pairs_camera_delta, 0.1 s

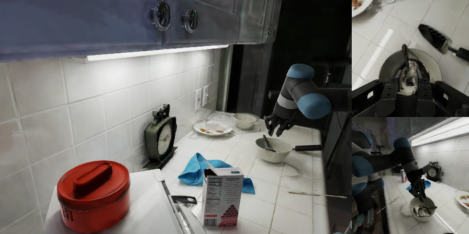R 414 63 944, -1 74 67, 100 3 -2, 24. Camera 500, 2 -94 -34

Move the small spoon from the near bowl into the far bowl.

position x=-4 y=+33 z=+32 rotation rx=-0.4 ry=-11.0 rz=-4.0
